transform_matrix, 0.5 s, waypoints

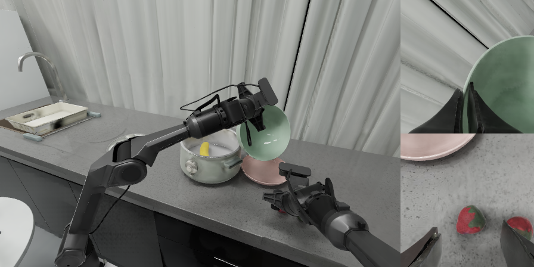R 296 -216 66, 64 4 -77, 4 -100 -2, 50. L 462 -83 288, 95 -21 -22, -30 -54 -78, 6. Camera -156 -119 517, 81 31 -49, 36 -93 0
right matrix: 0.766 0.037 0.642 0.296 0.013 -0.999 0.041 -0.216 0.643 -0.023 -0.765 0.066; gripper: 0.050
left matrix: -0.050 -0.299 0.953 0.462 -0.811 -0.545 -0.214 -0.083 0.583 -0.783 -0.215 0.288; gripper: 0.006

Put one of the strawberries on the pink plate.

right matrix: 0.772 0.027 0.635 0.292 0.022 -1.000 0.015 -0.218 0.636 0.003 -0.772 0.066
left matrix: -0.086 -0.313 0.946 0.464 -0.774 -0.576 -0.261 -0.087 0.627 -0.755 -0.193 0.296; gripper: 0.000
